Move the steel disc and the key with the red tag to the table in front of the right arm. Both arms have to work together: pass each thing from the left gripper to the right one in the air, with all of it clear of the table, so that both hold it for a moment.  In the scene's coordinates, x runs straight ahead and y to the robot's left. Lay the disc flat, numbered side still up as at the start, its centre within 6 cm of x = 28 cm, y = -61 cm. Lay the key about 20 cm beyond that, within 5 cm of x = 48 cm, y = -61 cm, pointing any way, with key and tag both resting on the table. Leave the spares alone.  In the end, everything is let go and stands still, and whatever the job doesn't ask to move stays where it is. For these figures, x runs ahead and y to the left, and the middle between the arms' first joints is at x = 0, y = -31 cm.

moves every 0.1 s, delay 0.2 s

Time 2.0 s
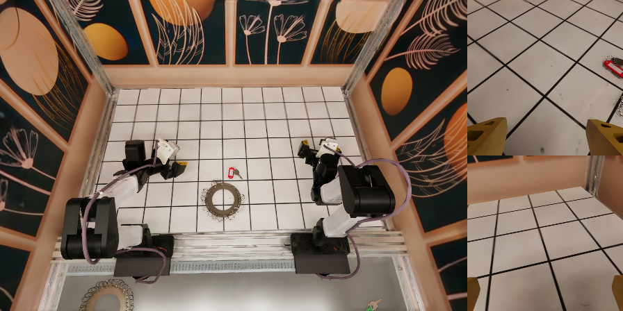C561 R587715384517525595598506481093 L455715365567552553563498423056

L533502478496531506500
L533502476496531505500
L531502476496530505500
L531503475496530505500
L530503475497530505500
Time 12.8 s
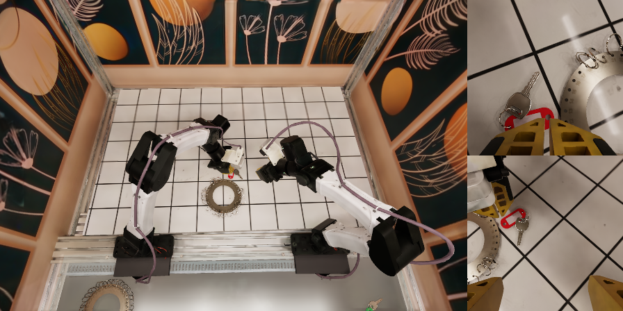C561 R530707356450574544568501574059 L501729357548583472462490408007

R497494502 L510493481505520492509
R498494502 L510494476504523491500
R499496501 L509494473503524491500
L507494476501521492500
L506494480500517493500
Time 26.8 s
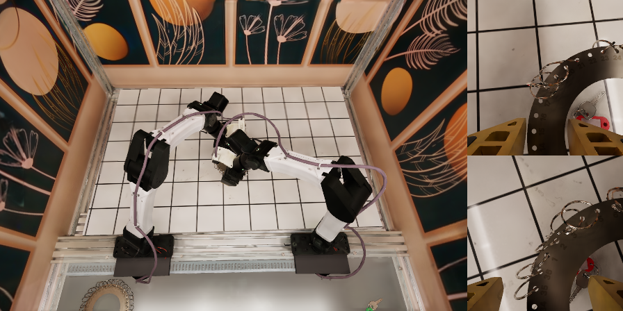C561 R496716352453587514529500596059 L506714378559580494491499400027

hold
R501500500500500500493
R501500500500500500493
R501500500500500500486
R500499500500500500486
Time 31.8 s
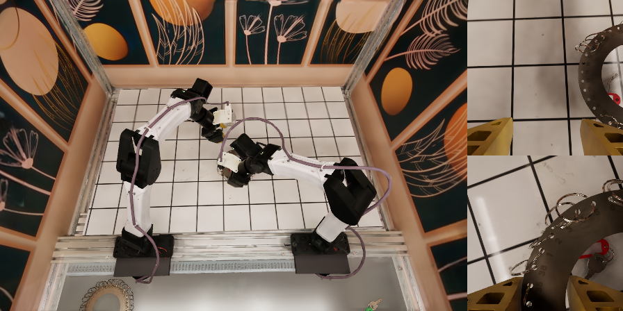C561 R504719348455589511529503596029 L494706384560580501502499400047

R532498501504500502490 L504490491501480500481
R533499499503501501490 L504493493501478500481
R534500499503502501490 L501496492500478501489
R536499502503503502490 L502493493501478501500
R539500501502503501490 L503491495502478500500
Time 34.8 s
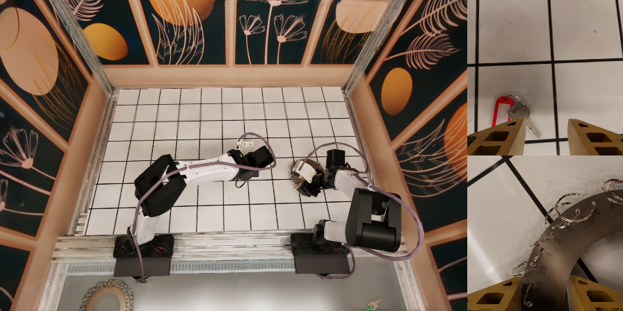C561 R569736348459587527554499584029 L514722361504583555600495500028

R499504497 L480509490502466508500
R499504496 L478508490502468509500
R499502497 L475504491503475510500
L475502492503479511500
L475500492503481511500
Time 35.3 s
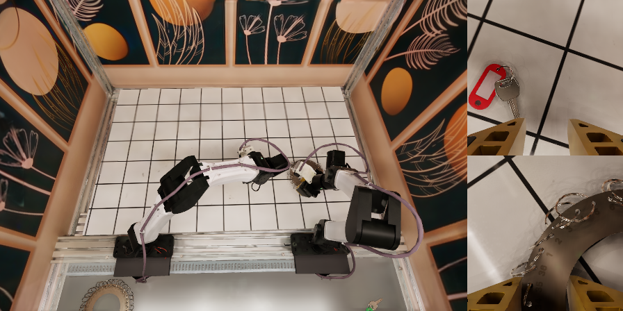C561 R568736348457587526554501584029 L517730358484585550592494539028

L478500494503482511500
L478500493502485511500
L477500493502486512500
L477500492501486512500
L479497493501490512500
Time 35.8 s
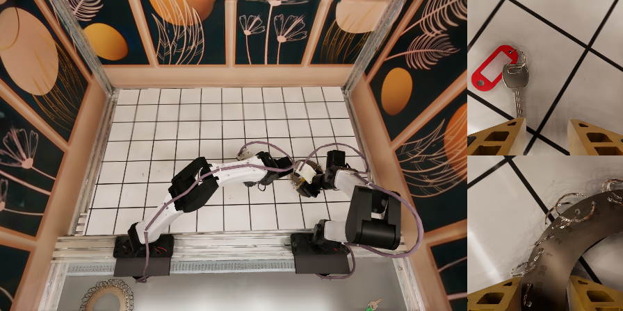C561 R568736348457587526554501584029 L517732357476585546583494555028

L478496493501494512500
L477494493501497512500
L479493494501498512500
L479493495501499512500
L479493495500499512500
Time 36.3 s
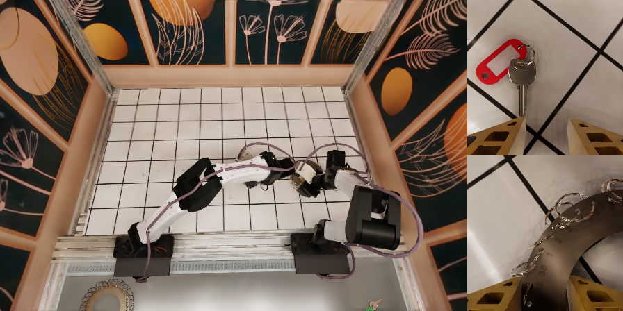C561 R568737348457587526554501584029 L517734357471585544578493563028

L481494496501499511500
L483494497500500510500
L486496497500500508500
L489498498499500506500
L493499498499500504500
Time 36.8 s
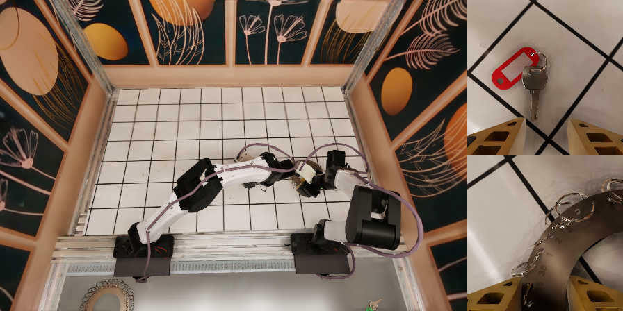C561 R568737348457587526554501584029 L514732356466583545577497563028

L497500499
hold
hold
hold
hold
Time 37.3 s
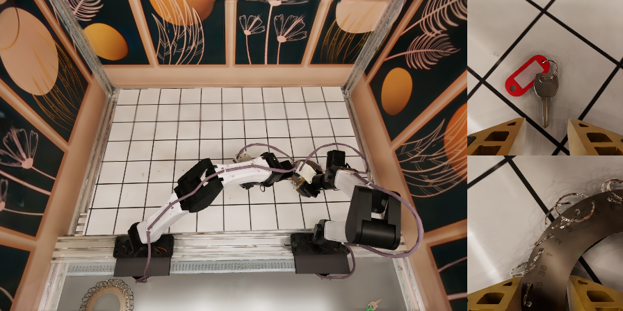C561 R568737348457587526554501584029 L511732355462581544577502563028

L499503501
L497506502
L496510503
L495514503
L496516503
L498513503
L499512504
L499513505
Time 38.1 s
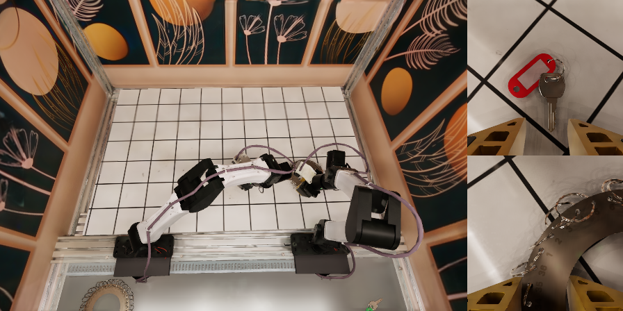C561 R568737348457587526554501584029 L510734355461581544577503563028

L499514504
L499514504
L498514504
L497513504
L497511504
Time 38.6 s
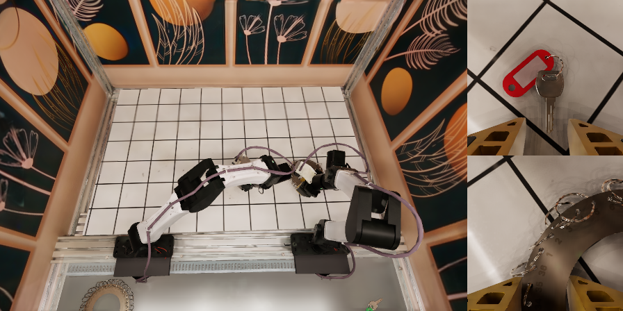C561 R568737348458587526554501584029 L511736355462581544577501563028

L497509504
L497509504
L497509503
L497509503
L497507503
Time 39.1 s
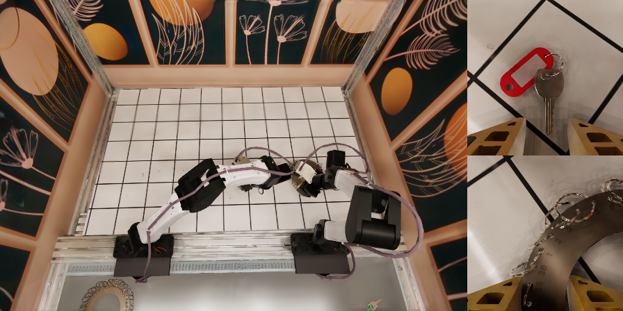C561 R568737348458587526554501584029 L511737355462581545577501564028

L498504503
L499504501
L499504500
L499504499
L500504499
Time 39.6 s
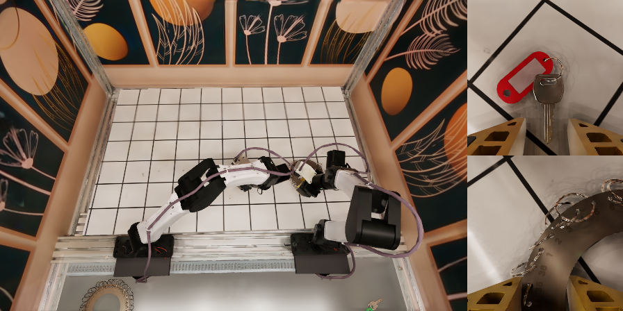C561 R568737348458587526554501584029 L510738356462580546578501563028

L500504498
L500504498
L500504498498499499472
L500504498498499499472
L498504496497499500490
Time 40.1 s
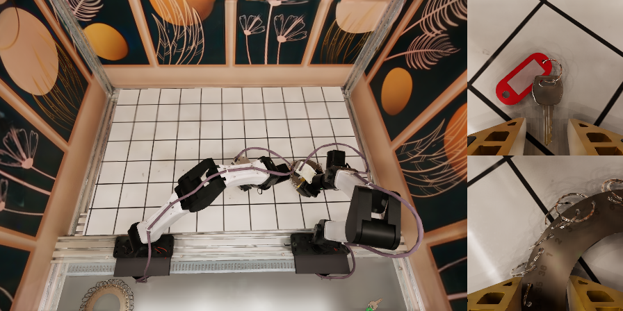C561 R569737348458587526554501584029 L510738356462580547578500563019

L499504496497499500495
L499504496497499500495
L499503496497499500495
L499503496497499500495
L499503496497499500495
L499503496497499500495
L499503496497499500495
L499503496497499500495
L499503496497499500495
L499503496497499500495
L499504496497499500495
L499503496497499500495
L499503496497499500495
L499503496497499500495
L499503496497499500495
L499504496497499500495
L499503496497499500495
L499503496497499500495
L499503496497499500495
L499503496497499500495
L499503496497499500495
L499503496497499500495
L499503496497499500495
L499503496497499500495
L499503496497499500495
L499503496497499500495
L499503496497499500495
L499503496497499500495
R500499500500500500514 L499500496497499500495
R500498501500500500509 L499496497497499500495
R499497501500500500525 L498492498497501500495
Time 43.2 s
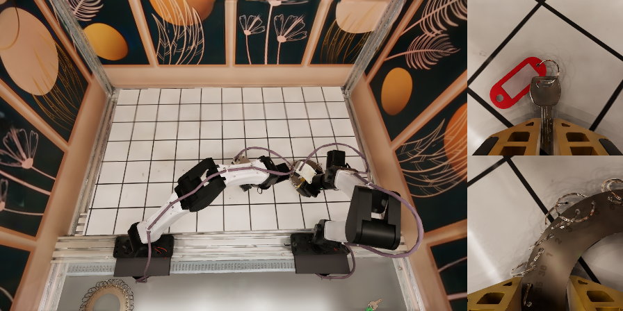C561 R569737348458587526554501584030 L510738357462580547578500563006

R498496501501500501518 L498487499497502500495
R498494502501500501510 L498484500498509501495
R499492503 L498480501500515501495
R499488503 L500477502501521500495
R499484505 L505473505503524499495
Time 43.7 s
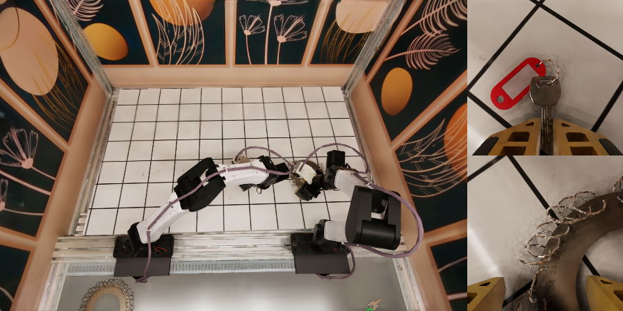C561 R569737347459588525554501584056 L509738357463580547581503559006

R498479508504500501500 L510469509505527497495
R498475511504500501500 L514465511507528496495
R497473511504500501500 L516461514509529495495
R496473510503499502500 L519458516510529493495
R493471510504497503500 L519457517511529492495
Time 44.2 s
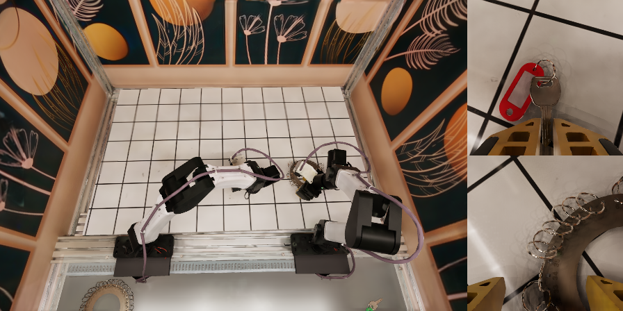C561 R569734347459588524554502584056 L504737355473580553594510533006

R491469510505496505500 L519456518512528492495
R486464512506493507493 L521457517511529491495
R482461514507491509493 L523457516510529490495
R476458518507489512491 L524457515510530490495
R472457519507488513495 L524456515510530489495
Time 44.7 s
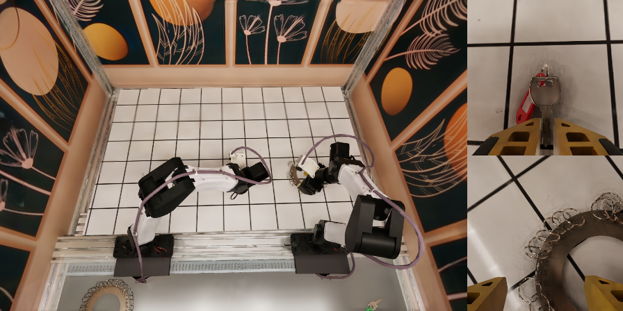C561 R568726350458587525552501585052 L503733358492579561600510500006

R468459520506487515500 L524456514510530488495
R466462520505487516500 L525456514510530487495
R465464522505487516500 L526454514510531487495
R464464523505487516500 L526453513510531486495
R462464524505487516500 L526452513511532486495
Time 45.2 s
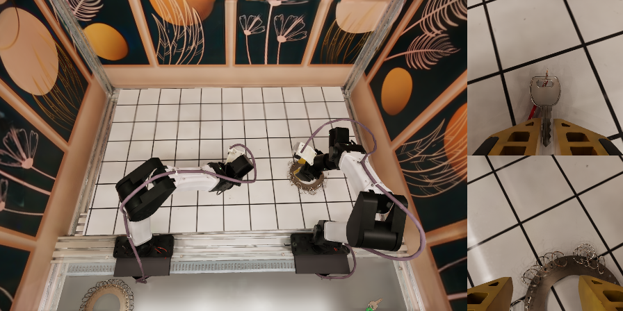C561 R561714358447581524541499591045 L502729361514578561595508468006

R461465524505487517500 L526452512511532485495
R459468523504487517500 L526451511511532485495
R457470521504487517500 L525450510511533484495
R455473520503487517500 L525449510511533484495
R454474519503488518500 L524449509511533484495
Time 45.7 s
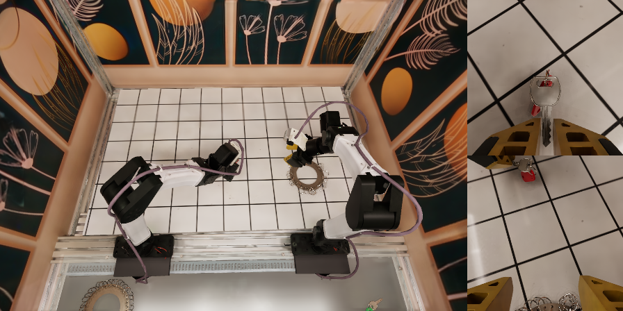C561 R548705368433572517525500597045 L501726366539577552578503437006

R455478517503489518500 L524449508511534484495
R455480516504490517500 L524447508511534483495
R457482515504491517500 L524445509511534483495
R459483516504491516500 L525444511511534483495
R470483514504494514500 L524452506510527486495
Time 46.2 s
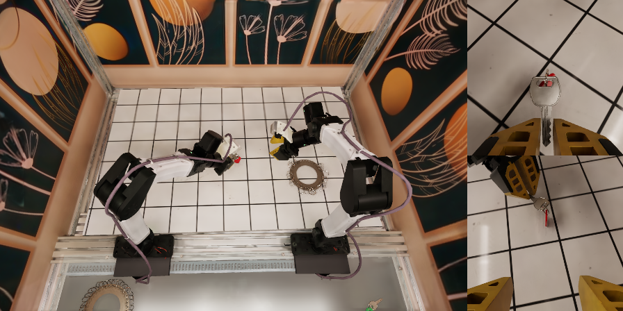C561 R535703371424565507513504599045 L500723368557573537557497418006

R472484512504494513500 L521461503508527488495
R473484510504495513500 L517468500505527490495
R475485510504495512500 L516469502505523490495
R476486509504495512500 L513467504505522490495
R479486509503495512500 L514468500505522490495
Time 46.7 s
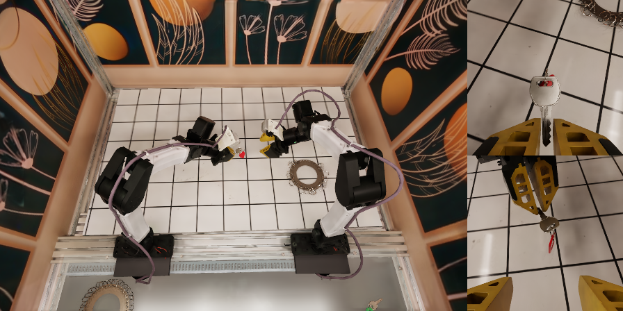C561 R526704373419559503506504600045 L503716372572566522532496405006

R479486508503495511500 L514469501504521490495
R482486508503496510500 L512471500504517491495
R482486507503496510500 L511472498503515491495
R482486507503496511500 L511472498503514491495
R482487507503496510500 L511472500503513492495
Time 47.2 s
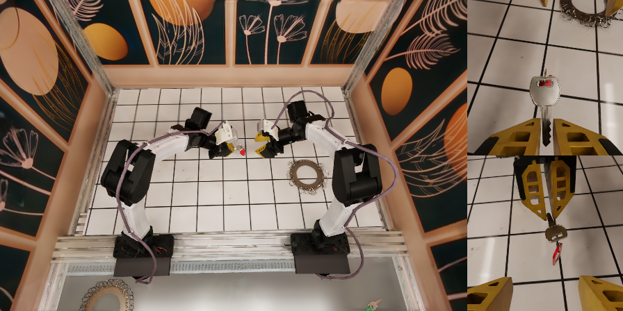C561 R522705373417556500503504600045 L503714374578563508514496401006

R483487506503496510500 L511473501504510492495
R484486506503496510500 L511474499504507493495
R486486506502497509500 L511475499503506493495
R487487505502497509500 L511475500503505493495
R488486505502497508500 L511475500503504493495
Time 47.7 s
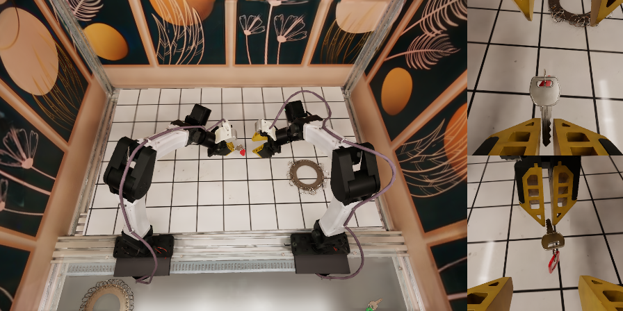C561 R520705374416554499501503600045 L503713374579561502506496400006

R489486505502497508500 L510478501503504494495
R489486505502498508500 L508484500502503495495
R489486505502498508500 L505488500502502497495
R491487504502498507500 L502494499
R494490503501498505500 L501497500
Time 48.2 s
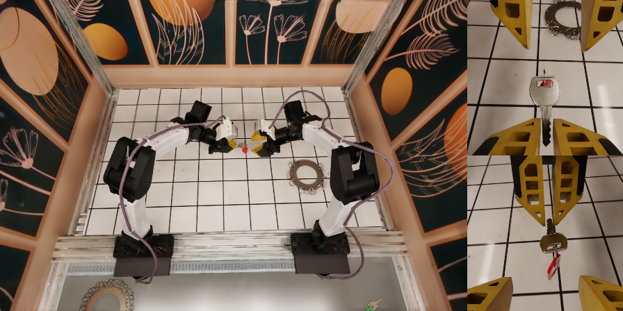C561 R519704374415552499500503600045 L505708374582557500502497400006

R497494502501499503500 L500497500
R499498500 L500497500
L500497500
R500502498 L500497500
R501502498 L500498500
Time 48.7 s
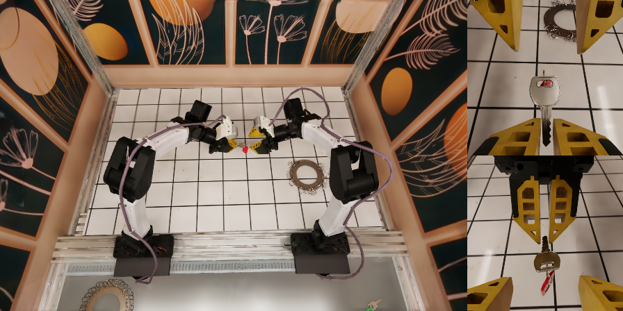C561 R517701376412547498499501600045 L505707374583556500502497400006

R501502498 L500498500
R501502498 L500498500
R501502498 L500498500
R501502498 L500498500
R501502498
R501502498
R501502499
hold
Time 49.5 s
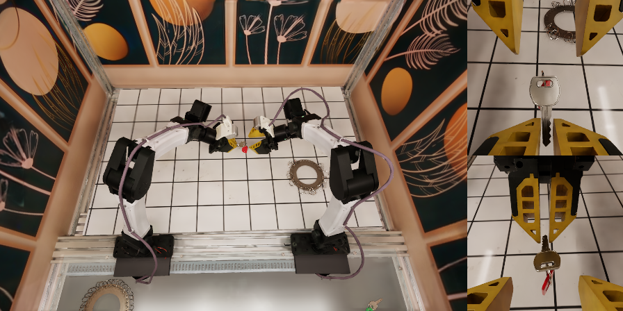C561 R516701376412547498499501600045 L505707374583556500502498400006

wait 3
R497502500
R493505501
R489507502
R487508504
R489509506
R492510507
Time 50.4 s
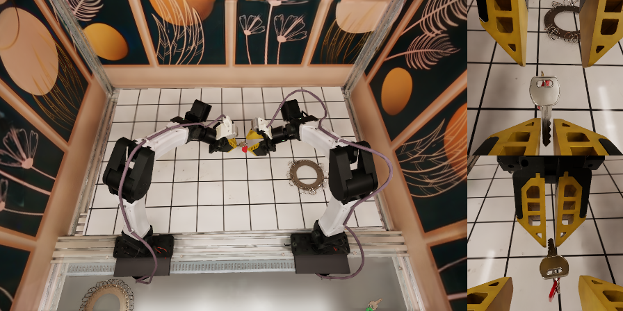C561 R513702374412547497497501600045 L505707374583556500502498400006

R494511508
R494512508
R493513507
R494512506
R495511505
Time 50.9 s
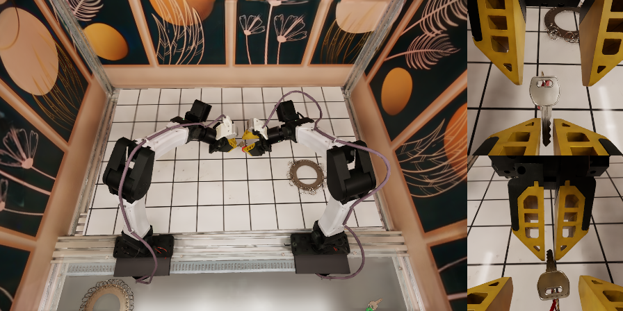C561 R511703374411546497497500600045 L505707374583556501502498400006

R495510506
R497510506
R498510506
R500509506
R500509505
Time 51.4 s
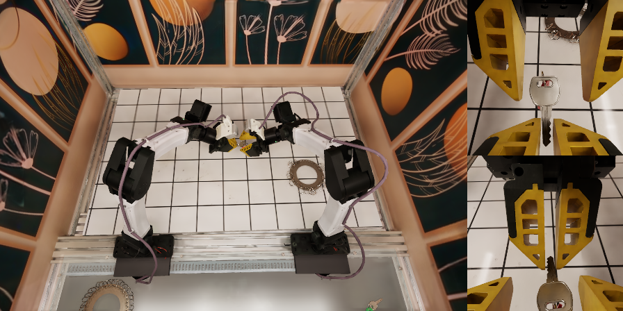C561 R508704374411546497497501600045 L505707375583556501502498400006

R500509505
R500509505
R500508504
R500505503
hold
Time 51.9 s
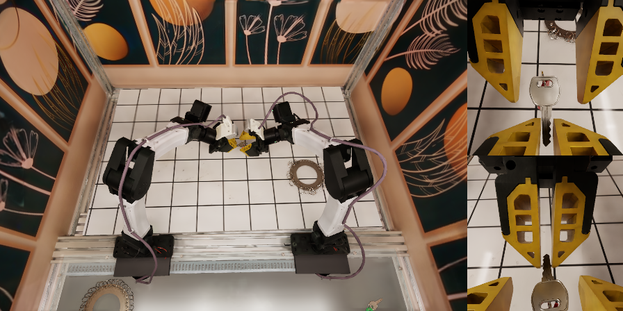C561 R508705375412547498498501600045 L505707374583556501502498400006

hold
hold
hold
hold
R500500499500500500460
R500500499500500500460
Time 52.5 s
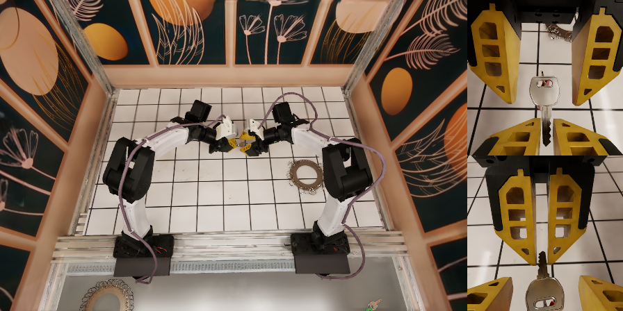C561 R508706376412548499499501600045 L505707374583556501502498400006

R500500499499500500478
R500499500500500500478
R500499500500500500478
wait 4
L500500500500500500521
L500499500500500500521
L495497500500500500516
L491494500
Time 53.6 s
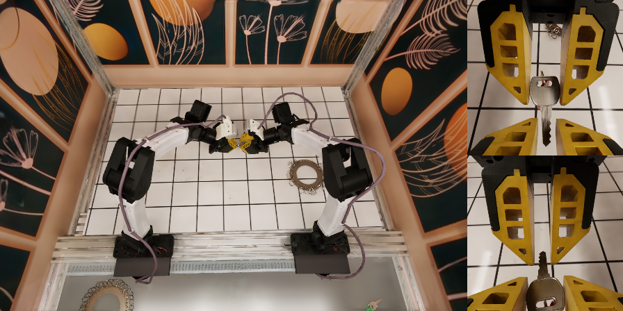C561 R508706376412548499499501600023 L505707374583556501502498400017

R506500500 L479489500
R512500500 L468485498
R518500501500503500490 L456484497
R522500500499506500490 L452486495
R519499499499506501490 L467492491496502499500
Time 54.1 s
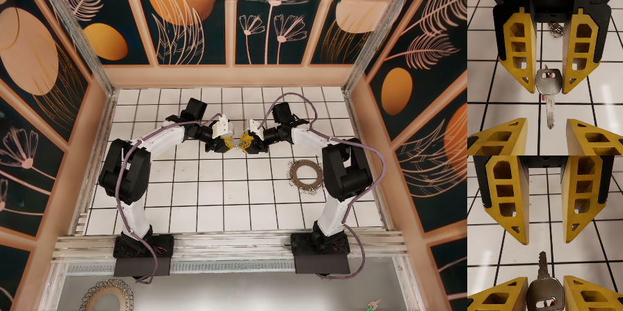C561 R509706376412548499499501600023 L500704376582557503503501400025

R523493501502511501490 L473496489495503499500
R527486506505517502490 L476497488495504499500
R535484510507524501490 L478497489496503499500
R537483516507527501490 L479495492497502499500
R537485519507528501490 L488493492497502498500
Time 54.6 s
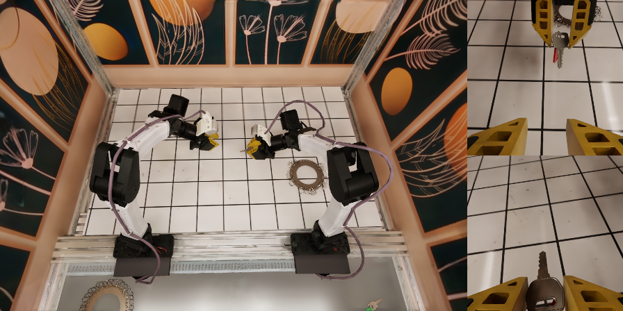C561 R517711373414550506511507599023 L488702376582557503504500400025

R537487520507529501490 L494494492497502498500
R538488520507529500490 L497494493497502498500
R538488520507529500490 L497494494497501498500
R539486521508530500490 L497494494497501498500
R540487521508530500490 L497494495497501498500
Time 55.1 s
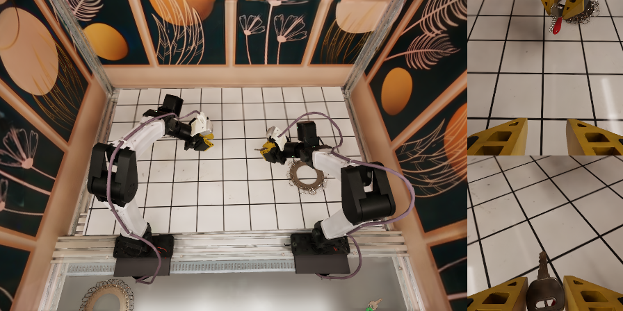C561 R531712375421552533542507590023 L484702375582557503503501400025

R541488520508530500490 L498495496498501498500
R542487521508531499490 L498495498
R543487520508531499490 L500496500
R544486520508531499490 L500496501
R545487521508531499490 L501497502
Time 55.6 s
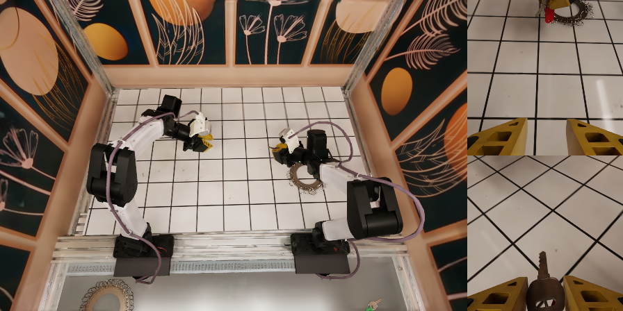C561 R545715377440555559572505569023 L483701373583556500502497400025

R546488520508532499490 L500497503
R546489520508532499490 L500499502
R547488520509532499490
R547487521510532498490
R547488522510532498490
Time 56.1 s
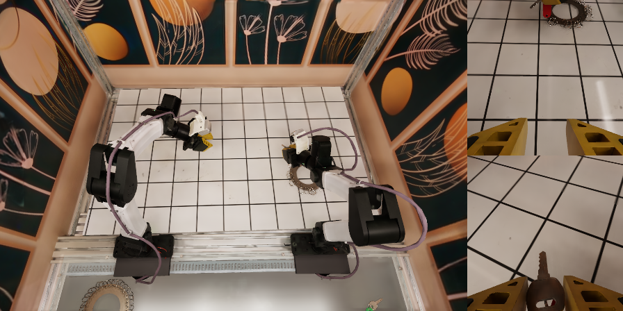C561 R559718380464557574591504541023 L483700374583556500502498400025

R546492523509533498490
R546497523508533498490
R543502524507533499490
R539502526508533498490
R531498527509530498490
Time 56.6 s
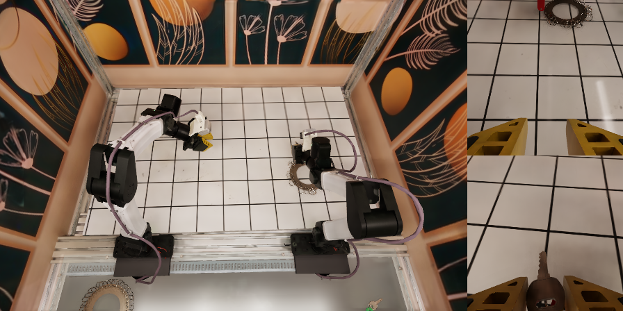C561 R570722385490558581599500512023 L483700374583556500502498400025

R523492530511527498490
R514488535513521499490
R510491538513516499490
R508497541512511499490
R506498542511508499490
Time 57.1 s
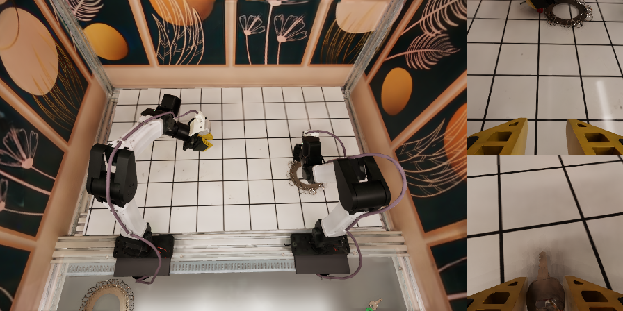C561 R577731390514560579599497485023 L483700374583556500502498400026

R505492537511506499490
R504488534511505500490
R505490529509504499490
R505492528508504499490
R506492522507504499490
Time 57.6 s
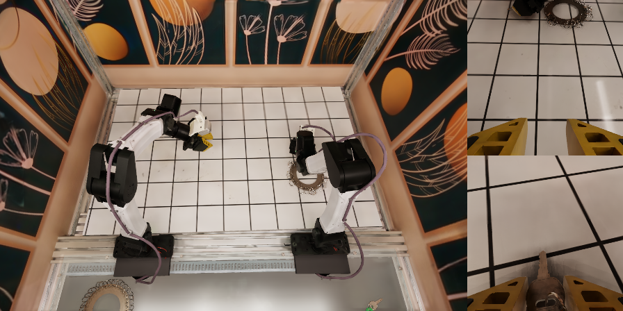C561 R577736401518557580598498480023 L483700374583556500502498400026

R506493518505504499490
R507494516504504499490
R506495516504504499490
R507496515504504499490
R507496512503504499490
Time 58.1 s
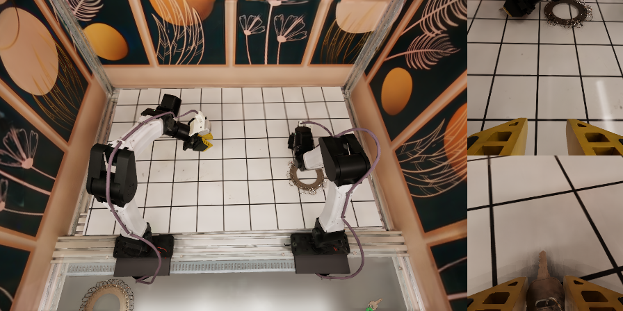C561 R576736407518555582598499479023 L483700374583556500502498400026

R507497512503504499490
R507497512502503498490
R508497510502503498490
R508497507502503498490
R508497505502503498490
